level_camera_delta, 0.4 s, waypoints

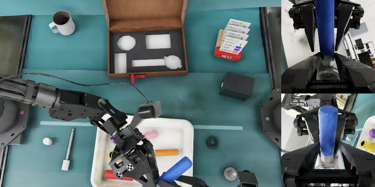R 46 572 -23, -80 3 59, 28 90 33, 33. L 19 576 -26, 63 12 -77, -27 -89 -36, 24. Camera 792, -2 95 30, 100 2 0

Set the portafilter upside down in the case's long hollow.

R500498501499500501467 L499503500500500501476
